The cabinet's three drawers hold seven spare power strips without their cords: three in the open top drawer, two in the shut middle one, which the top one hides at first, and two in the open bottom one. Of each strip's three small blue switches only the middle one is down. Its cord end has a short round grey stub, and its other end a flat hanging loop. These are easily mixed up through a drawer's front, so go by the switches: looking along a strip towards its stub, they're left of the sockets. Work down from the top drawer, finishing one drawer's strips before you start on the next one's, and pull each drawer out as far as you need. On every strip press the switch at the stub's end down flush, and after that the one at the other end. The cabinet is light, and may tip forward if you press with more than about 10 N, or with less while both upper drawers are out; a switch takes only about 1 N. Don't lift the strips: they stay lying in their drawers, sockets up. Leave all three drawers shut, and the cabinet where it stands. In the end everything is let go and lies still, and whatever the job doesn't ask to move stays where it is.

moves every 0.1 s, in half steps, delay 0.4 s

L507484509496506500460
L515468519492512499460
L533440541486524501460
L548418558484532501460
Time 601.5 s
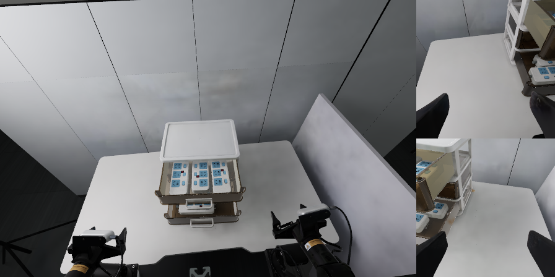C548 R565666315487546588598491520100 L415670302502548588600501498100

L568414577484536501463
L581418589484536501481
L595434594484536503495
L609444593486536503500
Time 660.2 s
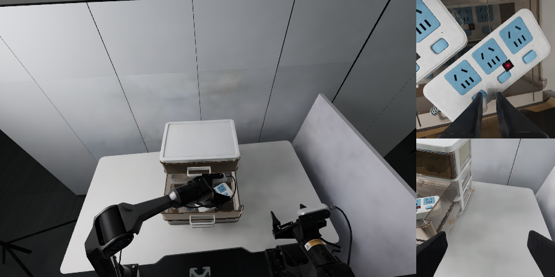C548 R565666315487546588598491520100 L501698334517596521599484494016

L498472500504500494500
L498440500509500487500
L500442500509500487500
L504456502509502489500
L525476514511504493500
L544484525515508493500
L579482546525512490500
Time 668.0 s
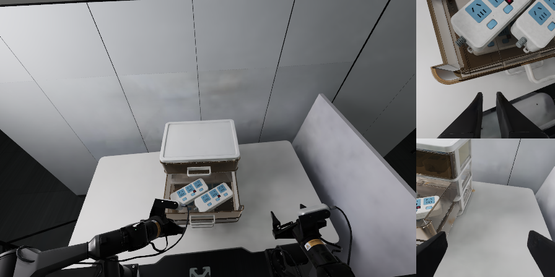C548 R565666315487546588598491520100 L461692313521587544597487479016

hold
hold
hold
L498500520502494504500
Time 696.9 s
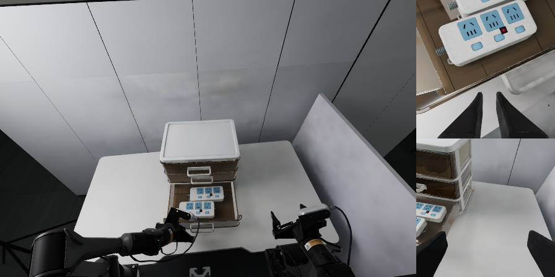C548 R565666315487546588598491520100 L469715314528586543593488464016

hold
hold
hold
hold
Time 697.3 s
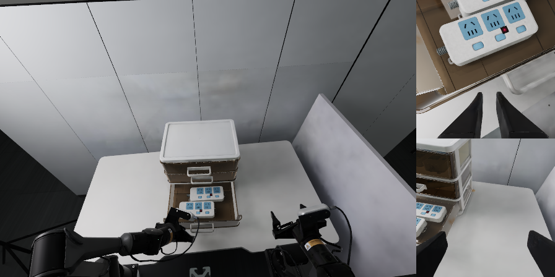C548 R565666315487546588598491520100 L469715315527586543593488464016

hold
L499500518498490496500
L499500536497482492500
L502500546491476481500
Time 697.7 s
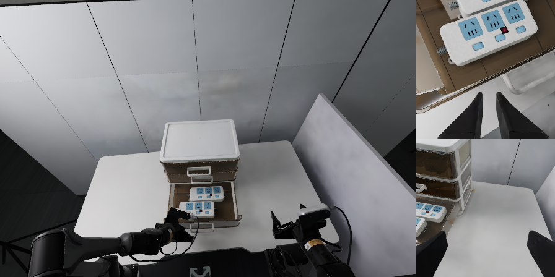C548 R565666315487546588598491520100 L469715315528586543593488464016

L506498551486472471500
L511496563485468455500
L515494571488464443500
L517494571496468444500
L512494553503478460500
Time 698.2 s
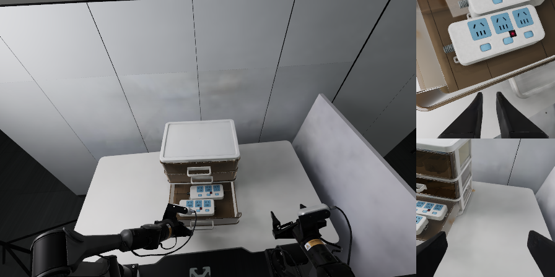C548 R565666315487546588598491520100 L467715320528586543595482474016

L507494563511476461500
L504494577521472462500
L503492591531470462500
L501488592540474473500
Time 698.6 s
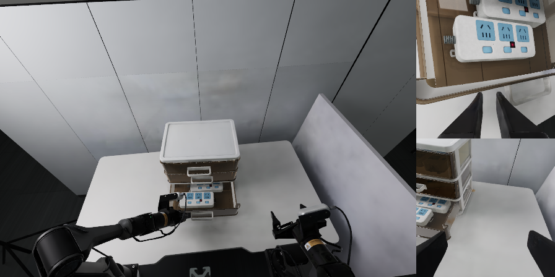C548 R565666315487546588598491520100 L469714330542579544589455495016

L499486592545474483500
L499486588545476493500
L499484584542478499500
L504482575536484501500
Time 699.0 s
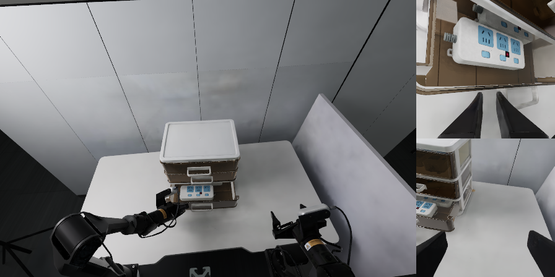C548 R565666315487546588598491520100 L469715341549565558579438503016

L507482567530490500500
L508482557520494498500
L510484549512498497500
L507486535508500497500
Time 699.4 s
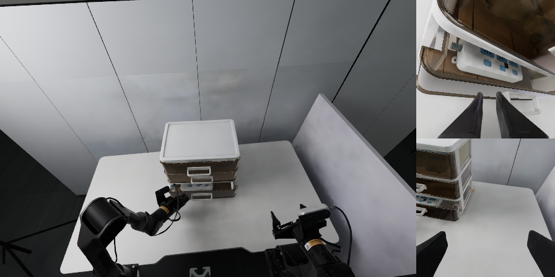C548 R565666315487546588598491520100 L468715354541550576577436501016

L508488523506500498500
L509494511
L509494511
L509492511
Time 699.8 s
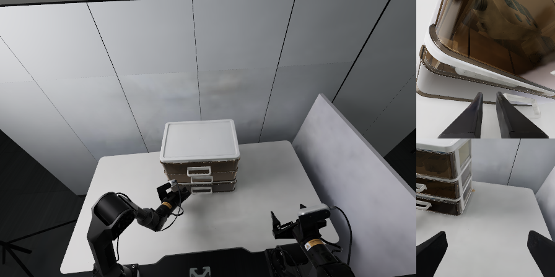C548 R565666315487546588598491520100 L468714362538544582577436498016

L509492511
L509492511
L507492511
L505490508
L505488508
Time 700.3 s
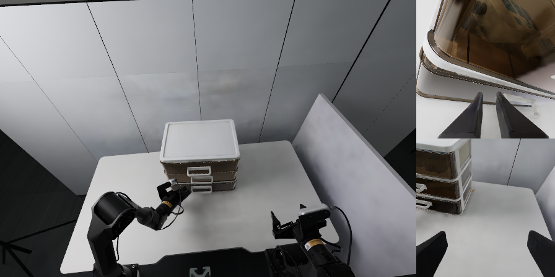C548 R565666315487546588598491520100 L468714363538543582577437498016

L505488508
L505488508
L503490508
L497486490
L488480473
L467468439502500498540
L443462407500500500540
L428462392496502502540
L422458396494502504540
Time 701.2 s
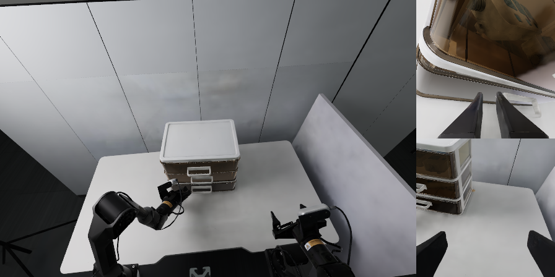C548 R565666315487546588598491520100 L468714363538543582577437497016

L436468417496502504536
L449486432494502504519
L469504454494502504505
L483514467494502506500
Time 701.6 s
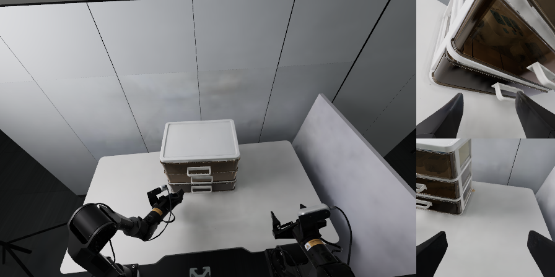C548 R565666315487546588598491520100 L460704352539539583576435495072

L490520475492502505500
L490520479492502503500
L490522479492500503500
L492520479492500503500
